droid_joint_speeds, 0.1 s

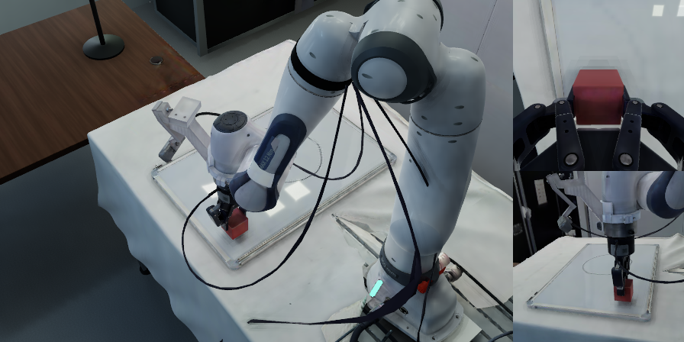R joints 24 8 5 -154 -3 162 31, 364 203 61, 1 1 -100, -1 -100 -1, 51. Camera -286 639 1136, 52 -41 -75, -61 -79 0

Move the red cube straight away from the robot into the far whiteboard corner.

[-0.12, 0.27, -0.02, 0.45, -0.03, -0.17, -0.13, 0.88]
